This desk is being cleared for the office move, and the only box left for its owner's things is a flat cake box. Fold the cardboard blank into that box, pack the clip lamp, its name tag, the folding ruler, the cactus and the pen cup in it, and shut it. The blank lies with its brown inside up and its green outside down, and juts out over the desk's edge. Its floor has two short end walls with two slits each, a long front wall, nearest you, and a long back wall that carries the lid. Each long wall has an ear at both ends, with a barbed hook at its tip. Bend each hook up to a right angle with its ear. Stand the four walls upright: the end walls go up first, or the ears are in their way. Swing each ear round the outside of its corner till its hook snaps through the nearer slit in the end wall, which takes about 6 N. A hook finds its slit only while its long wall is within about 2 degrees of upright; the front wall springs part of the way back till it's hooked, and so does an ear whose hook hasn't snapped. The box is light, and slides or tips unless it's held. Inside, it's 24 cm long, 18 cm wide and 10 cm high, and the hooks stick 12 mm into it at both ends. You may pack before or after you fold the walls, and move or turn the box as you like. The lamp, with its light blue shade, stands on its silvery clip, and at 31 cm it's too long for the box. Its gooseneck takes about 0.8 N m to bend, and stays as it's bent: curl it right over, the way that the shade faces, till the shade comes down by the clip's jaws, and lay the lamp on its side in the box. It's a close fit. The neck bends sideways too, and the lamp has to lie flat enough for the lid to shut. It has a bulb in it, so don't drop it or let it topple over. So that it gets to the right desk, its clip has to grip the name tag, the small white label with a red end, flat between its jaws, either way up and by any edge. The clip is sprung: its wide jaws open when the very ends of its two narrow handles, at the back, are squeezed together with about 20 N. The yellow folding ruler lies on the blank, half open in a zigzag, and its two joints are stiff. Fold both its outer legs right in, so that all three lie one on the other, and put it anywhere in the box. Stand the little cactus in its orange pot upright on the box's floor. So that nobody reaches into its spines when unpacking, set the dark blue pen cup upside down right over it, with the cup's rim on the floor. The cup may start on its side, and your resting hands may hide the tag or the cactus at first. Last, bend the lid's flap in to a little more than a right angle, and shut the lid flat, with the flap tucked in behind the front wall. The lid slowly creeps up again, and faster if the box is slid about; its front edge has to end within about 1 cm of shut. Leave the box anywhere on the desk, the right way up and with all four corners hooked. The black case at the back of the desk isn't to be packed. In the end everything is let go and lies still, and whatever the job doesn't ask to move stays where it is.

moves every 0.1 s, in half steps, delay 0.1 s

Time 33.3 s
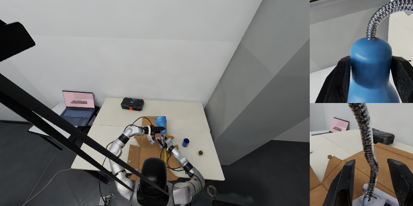C546 R512717365433496574574494567026e570712290 L519680359595524519473595517045e443673318

R500498500500498500474
R500500500500498502487
R500500500500500502487
R500500500498500502487
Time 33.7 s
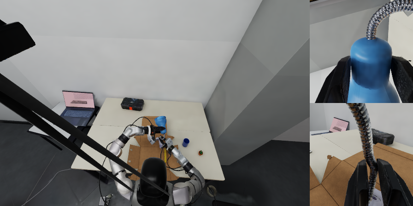C546 R512717365433496574574493567014e570712290 L519680359595524519473595517045e443673318

hold
hold
hold
hold
L500500500500502500530
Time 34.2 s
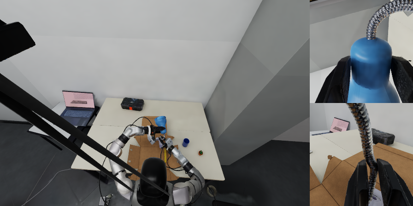C546 R512717365433496574574494567014e570712290 L519680359595524519473595517045e443673318

L500500500500500500530
L500502500500500500525
R502492502506500500491 L500514498496500504507
R498484500508498499491 L498514502
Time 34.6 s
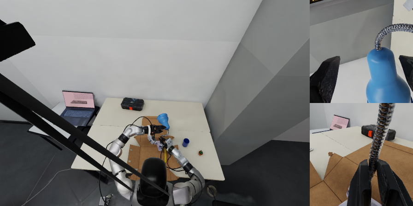C546 R512718365433499574574496567010e570712290 L519678359596521519475595519073e443673318

R498488500506500500491 L498514502
R498492500 L498510502
R498494500 L500506500
L500504500
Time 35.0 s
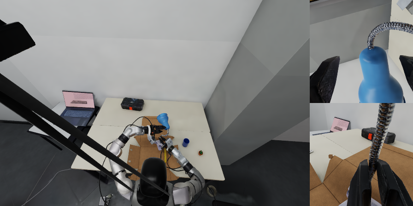C546 R512717365433497574574495567010e570712290 L519679359595523519474595518073e443673318

hold
hold
L472492494
L445486488
L429486483498498496500
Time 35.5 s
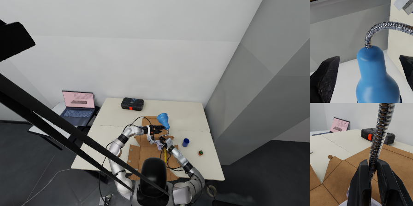C546 R512717365433497574574494567010e570712290 L514679359595524520473595517073e440673316

L436490476495496492500
L444502474489488483500
L450510471484480475500
L456516471480474471500
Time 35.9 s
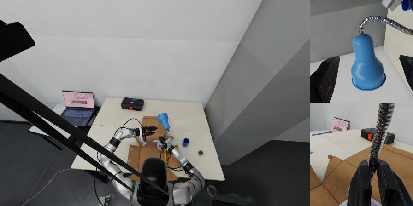C546 R512717365433497574574494567010e570712290 L502681356595519526479597508073e431674308

L460516469480474469500
R506502504505508488491 L462518471480474469500
R511504509508516473491 L460524473480474469500
R513506511512522465491 L458524475480472469500
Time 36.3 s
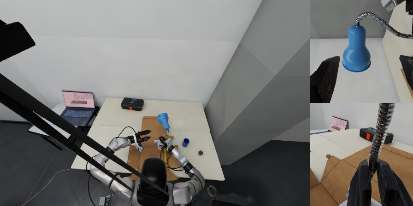C546 R513717365435498576576490565010e570711290 L495684352592508539494600495073e423675297

R509510509512524463491 L456526475478472469500
R511512509512524463491 L456526477478472469500
R513512509511526461491 L458528477476472470500
R515512511511526461491 L467526482476472472500
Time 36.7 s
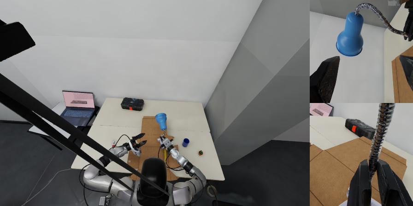C546 R515717367446505584579469552010e571709292 L487688348584498555514598483073e420673287

R517512511511526459491 L471524486476470472500
R517514513511526459491 L477524492476470472500
R519514511511526459491 L480528495474470472500
R519516513511528461491 L484530499472472472500
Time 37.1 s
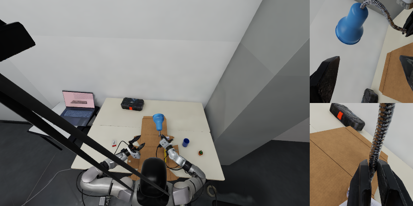C546 R518717369460509591576448538010e571707295 L482691346572492569534590474073e419671283

R517516511511528461491 L486532503470472472500
R517516513513528459491 L490532505470474472500
R519516513513528457491 L496534506470474472500
R521516513513528457491 L499536512470474474500
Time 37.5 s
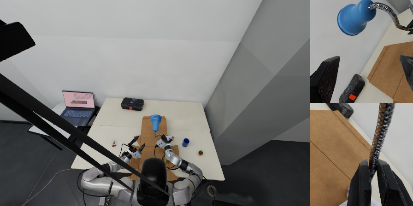C546 R519719371476510597567430524010e567708299 L480694348559493581554578468073e419673285

R523516512513530457491 L503538514470472474500
R523516514515530457491 L503536516470472474500
R521514515515528457491 L505530516472472474500
R523514514517528457491 L505524516474474474500
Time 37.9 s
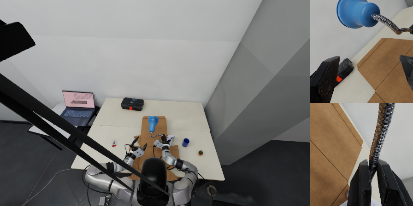C546 R521721373492507599552415510010e561710303 L481700351544499590572560465073e420678292

R523512512517530457491 L507522516474474474500e513540541
R521512513517530455491 L505522516474474474500e517540539
R521508513517528455491 L505518516474472474500
R521506511517526457491 L503512516478474477500
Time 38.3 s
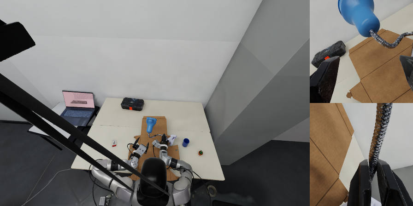C546 R523725375510499600530405496010e552712306 L483705354528511595587538470073e423685300

R519504509515524461491 L503514514481478479500
R513502507514520465491 L499512512485480483500
R510496505510512475491 L501508512487482483500
R506492502509506483491 L503504510489484483500
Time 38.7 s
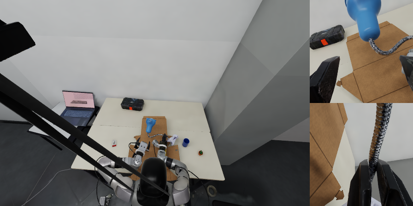C546 R525727376520492598514402490010e546714307 L484709356518521596594525477073e427689306

R502490500507502489491 L505504510489484483500
R500488498507500491491 L503500508491488487500
R498490498506500494491 L502496506497494492500
R496488498508500493491 L498492504
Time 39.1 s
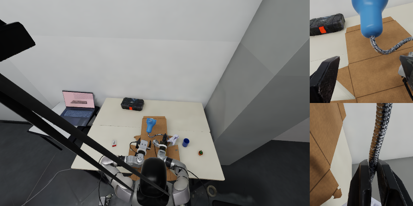C546 R526726376521491597512401488010e545714307 L484710358513527595597516483073e429690309

R498492498506500494491 L502490502
R498496500 L502490500
L502490500
L502490500
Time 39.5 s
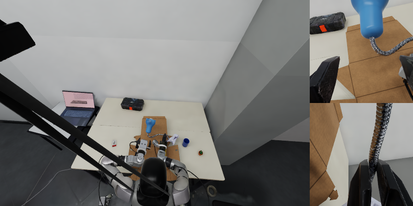C546 R526725376520488597509401486010e545714307 L484710358512527596597516483073e430690309

L502492500
L502492500
hold
hold
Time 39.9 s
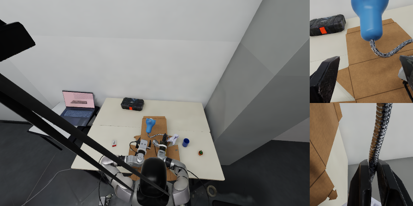C546 R526725376520488597509401486010e545714307 L485709358513525596597516483073e430690309

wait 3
L512498525499492508500
L526494552497486516500
L533498572496480522500
L512506553495482518500
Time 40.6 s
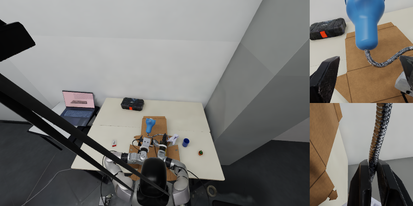C546 R526725376520488597509401486010e545714307 L490707365507524597597521487073e436690314

L502514554495486514500
L498514556495488510500
L508510558497492508500
L501510550496494506500
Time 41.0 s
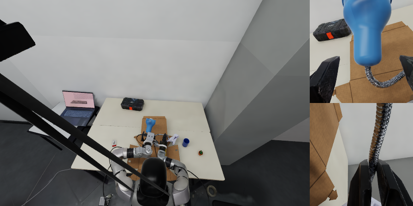C546 R526725376520488597509401486010e545714307 L491708373500526597596527493073e443690319

L499510540
L498508534e508510503
L502504526e506510502
L500500522
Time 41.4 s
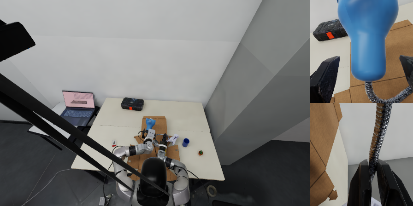C546 R526725376520488597509401486010e545714307 L491711380497528596596529494073e446690320

L499498520
L501502518
L501502518
L501502520
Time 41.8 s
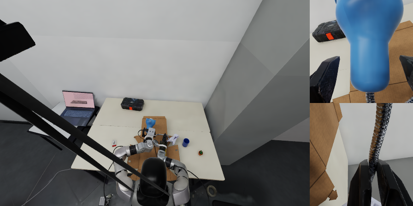C546 R526725376520488597509401486010e545714307 L491711382497528596596529495073e447691320

L501500514
L503498508
L502496504
L502496504
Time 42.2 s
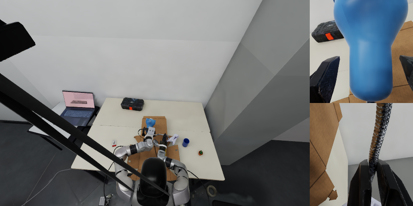C546 R526725376520488597509401486010e545714307 L491712384497528596596529495073e447691320

L504496502
L504496502
L504494502
L502496502
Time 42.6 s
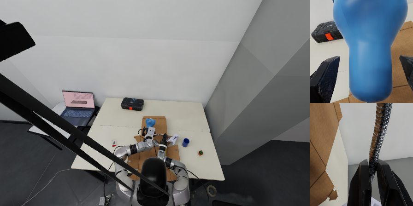C546 R526725376520488597509401486010e545714307 L491712384497528596596529495073e447691320

hold
hold
hold
L500500500500500500460
L500500500500500500460
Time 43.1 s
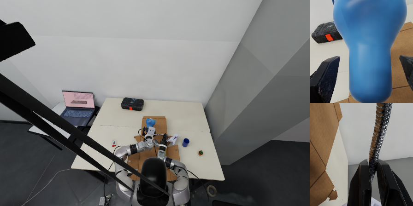C546 R526725376520488597509401486010e545714307 L491712384497528596596529495061e447691321

L500500500500500500460
L502500500500502500460
L502500500500502500460
L502500500500502500460
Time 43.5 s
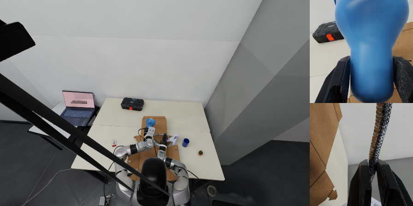C546 R526725376520488597509401486010e545714307 L491712385496527596596529495045e447691321

hold
hold
hold
hold
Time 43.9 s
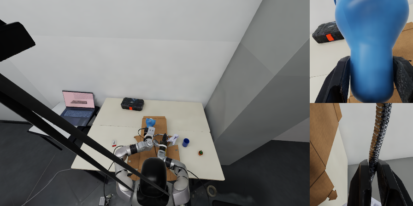C546 R526725376520487597509401485010e545714307 L491712385497527596596529495045e447691321

R500500500498500502540
R500500500498500502540
R502504500498500500532
R506512500496502498512 L494492502504496496490
R506512498 L494492502504496496490
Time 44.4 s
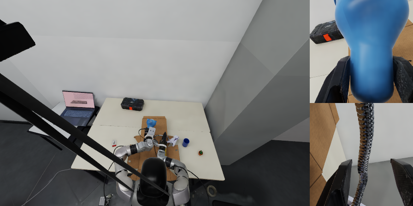C546 R525724377520486597510402484050e545714308 L492713384498528596595530493045e447691321

R504510498 L496492502
R502508498 L496494502
R500506498 L498496502
R500506498
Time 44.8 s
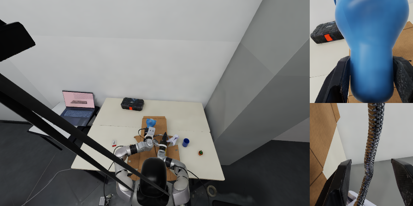C546 R526724376520487597509402485050e545714307 L491712384498527596596529494045e447691320

hold
hold
hold
R494504472
R488508445
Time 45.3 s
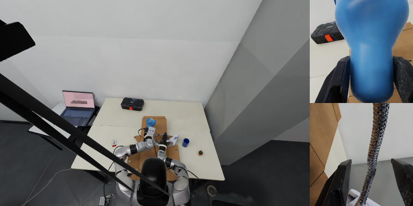C546 R525725376520488597509401486050e545714307 L491712384498527596596529494045e447691320

R488502445502500504532
R491490462505500510532
R497488478508502524520
R499492480506504536500
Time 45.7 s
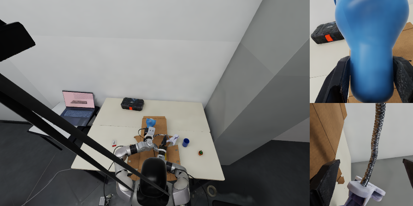C546 R524727368520490597512402488080e546718303 L491712384498527596596529494045e447691320

R501494482507506546500
R499492482509504547500
R503496484509506547500
R505496484507504548500
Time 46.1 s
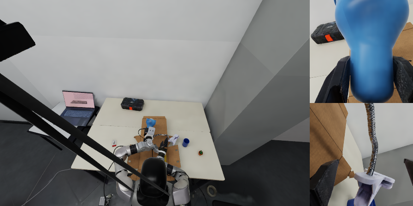C546 R525729364525494597535407485082e546722298 L491712384498527596596529494045e447691320

R507498485507504550500
R507500485507504550500
R509502487507506550500
R507500487507506550500
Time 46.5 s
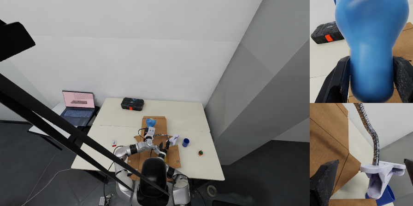C546 R526730361529500596558421482082e547725293 L491712384498527596596529494045e447691320

R505500490505504550500
R503498492505504550500
R503500492505504550500
R501502492505504550500
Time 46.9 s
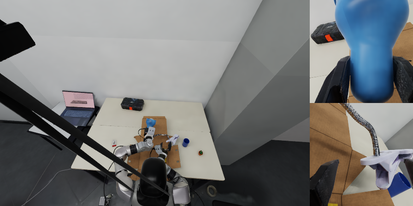C546 R527731360532506595577440478082e547727288 L491712384498527596596529494045e447691320

R501504490505504550500
R501502490505504550500
R501504490503502550500
R499502492503502550500
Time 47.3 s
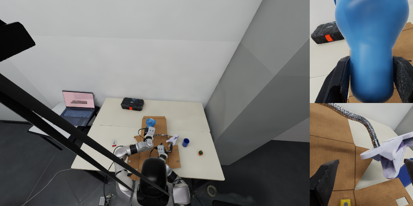C546 R528733358533514594590466473082e547729283 L491712384498527596596529494045e447691320

R499502490506502552500
R499502490506502552500
R499504490505504550500
R499502492505504550500
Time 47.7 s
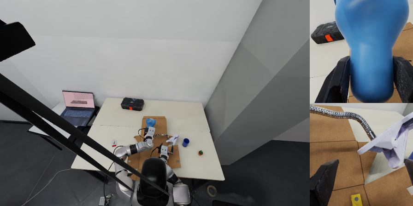C546 R529734356531520593595490471082e546730278 L491712384498527596596529494045e447691320

R499504490503502550500
R501504490503502550500
R499502490506502552500
R497502490506504552500
